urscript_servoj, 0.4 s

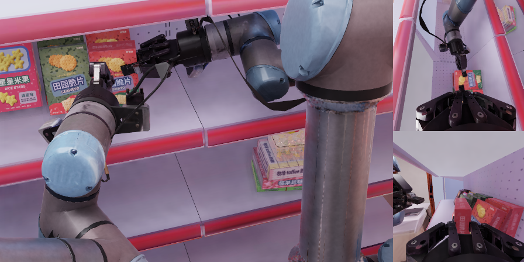R joints 84 -76 115 -147 -13 109, 562 52 96, 17 96 -23, 98 -18 -1, 32. L joints 23 -114 153 -199 -40 -104, 438 109 143, 94 -26 -21, -20 6 -98, 0. Camera -358 173 661, 75 -22 -63, -28 -96 0
servoj([1.4638, -1.3202, 2.0094, -2.5684, -0.2320, 1.9034]) # right
rq_move(163) # right
servoj([0.4021, -1.9932, 2.6655, -3.4799, -0.7031, -1.8155]) # left
rq_move(255) # left

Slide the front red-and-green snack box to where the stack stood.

servoj([1.4520, -1.3436, 2.0076, -2.5040, -0.2275, 1.8594]) # right
rq_move(254) # right
servoj([0.4035, -1.9914, 2.6644, -3.4804, -0.7054, -1.8155]) # left
rq_move(254) # left
